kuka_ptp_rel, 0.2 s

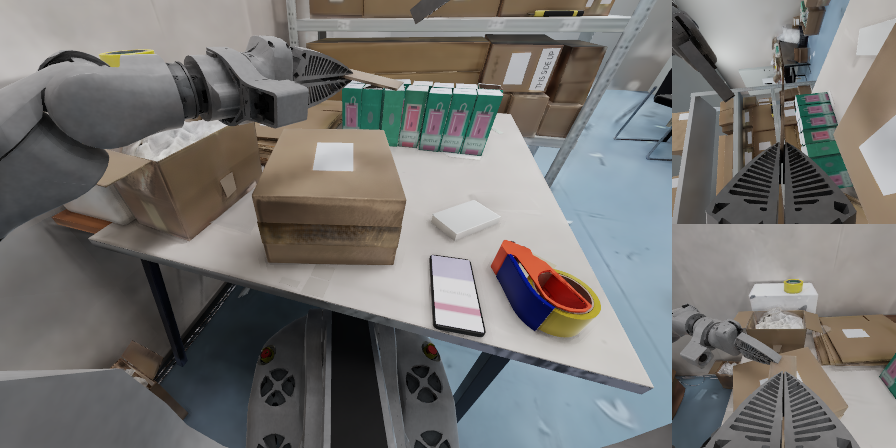R joints 23 -69 -66 -101 70 -63 61, 255 -101 1153, 28 79 -55, 94 -35 -2, 0. L joints 73 61 1 -144 18 3 -34, 271 11 1070, 68 -73 -7, 4 14 -99, 3. Base. Camera -233 27 1162, 78 0 -63, -1 -100 -2

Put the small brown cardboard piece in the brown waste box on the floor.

L: PTP_REL {A1 5.56, A2 -4.65, A3 -3.49, A4 -0.42, A5 -0.38, A6 -1.86, A7 1.01}
L: GRIP(0.0)
